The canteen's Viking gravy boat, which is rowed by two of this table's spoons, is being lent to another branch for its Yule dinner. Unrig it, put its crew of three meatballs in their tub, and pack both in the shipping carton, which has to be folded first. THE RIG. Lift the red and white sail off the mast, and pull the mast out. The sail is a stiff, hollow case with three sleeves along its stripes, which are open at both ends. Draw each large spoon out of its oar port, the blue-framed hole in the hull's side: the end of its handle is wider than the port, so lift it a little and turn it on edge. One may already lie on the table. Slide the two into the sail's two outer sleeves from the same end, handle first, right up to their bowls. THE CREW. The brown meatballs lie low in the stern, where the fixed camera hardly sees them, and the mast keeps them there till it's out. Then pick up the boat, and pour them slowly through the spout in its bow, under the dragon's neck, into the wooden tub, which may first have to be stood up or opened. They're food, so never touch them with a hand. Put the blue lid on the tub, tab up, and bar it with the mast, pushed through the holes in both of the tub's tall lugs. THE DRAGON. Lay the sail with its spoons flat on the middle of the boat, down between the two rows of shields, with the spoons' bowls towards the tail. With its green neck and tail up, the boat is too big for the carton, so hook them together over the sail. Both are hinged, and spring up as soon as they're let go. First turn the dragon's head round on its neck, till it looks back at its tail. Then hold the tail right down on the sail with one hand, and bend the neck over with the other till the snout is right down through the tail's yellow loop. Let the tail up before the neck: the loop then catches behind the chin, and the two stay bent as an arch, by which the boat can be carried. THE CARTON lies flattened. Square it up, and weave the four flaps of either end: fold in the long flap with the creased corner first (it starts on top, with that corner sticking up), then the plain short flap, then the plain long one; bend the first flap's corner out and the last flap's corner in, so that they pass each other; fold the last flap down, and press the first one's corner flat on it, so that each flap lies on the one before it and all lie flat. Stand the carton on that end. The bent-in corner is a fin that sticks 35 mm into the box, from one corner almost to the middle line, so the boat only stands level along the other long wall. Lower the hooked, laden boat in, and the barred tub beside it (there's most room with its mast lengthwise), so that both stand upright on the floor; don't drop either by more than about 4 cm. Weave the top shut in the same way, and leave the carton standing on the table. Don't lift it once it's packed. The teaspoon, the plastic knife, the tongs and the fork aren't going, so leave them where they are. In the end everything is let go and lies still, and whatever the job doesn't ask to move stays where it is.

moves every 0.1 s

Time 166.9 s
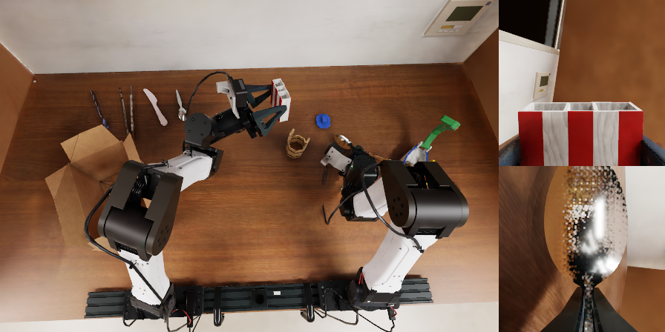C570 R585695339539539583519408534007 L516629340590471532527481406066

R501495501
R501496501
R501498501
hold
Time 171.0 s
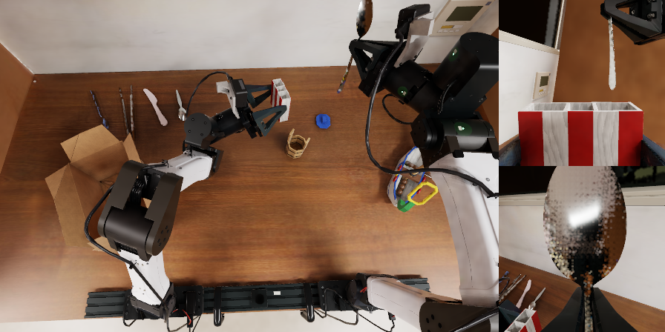C570 R544599347439517577579516559006 L516628340590471532527481406066

R470489503502469503495
R470489502502469503495
R471490502502469503495
R471491501502469503495
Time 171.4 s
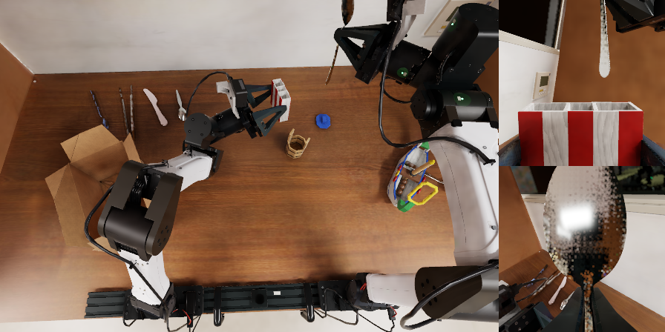C570 R536594349420513558559518578006 L516628340590471532527481406066

R471492500502468503495
R470492499502468504495
R465493499503467504495
R463494499502468504495
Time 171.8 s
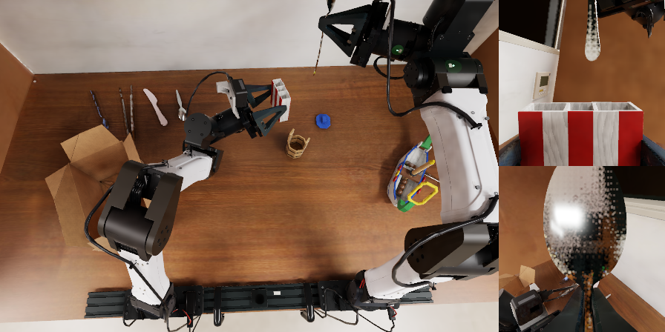C570 R527590351406509533534519592006 L516628340590471532527481406066

R473499498501476503495
R477504498501484502495
R479506499501490501495
R478506502501493501495
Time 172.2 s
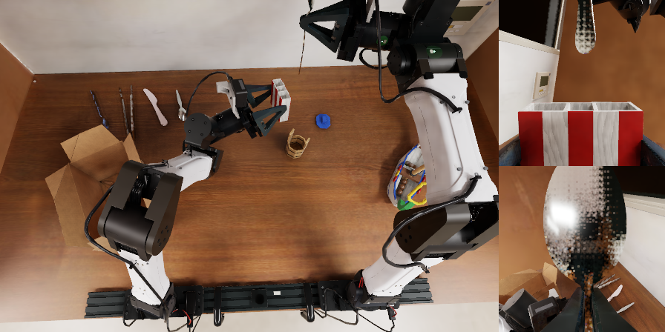C570 R518589350402507519520518596006 L516628340590471532527481406066

R480507506501494501495
R485509508499496501495
R488511510
R490510510
